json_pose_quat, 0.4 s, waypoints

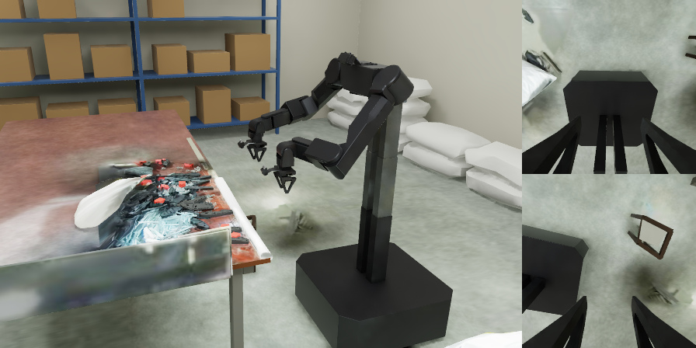R 464 -412 65, 0 0 -100, 24 -97 0, 44. L 478 12 63, 0 0 -100, -3 -100 0, 61. Base. Camera 1161 1711 796, -30 -89 -34, -95 32 0
{"right": {"position": [0.464, -0.412, 0.065], "rotation": [0.002, 0.992, 0.122, -0.001], "gripper": 0.044}, "left": {"position": [0.478, 0.012, 0.063], "rotation": [0.001, -1.000, 0.013, -0.001], "gripper": 0.061}, "base": [0.000, 0.000, 0.000]}

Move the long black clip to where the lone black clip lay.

{"right": {"gripper": 0.045}, "left": {"position": [0.478, 0.011, 0.063], "gripper": 0.062}, "base": [0.020, 0.002, 0.000]}
